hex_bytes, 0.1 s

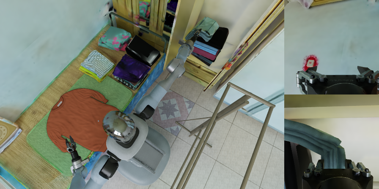R 529 1186 1123, 60 9 80, 5 -100 7, 48. L -569 1308 194, -34 -38 86, -14 93 35, 102. Camera 1613, 0 92 39, 100 0 0

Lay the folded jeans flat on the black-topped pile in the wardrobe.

7E27CE827800800800EEC800800800800800800001
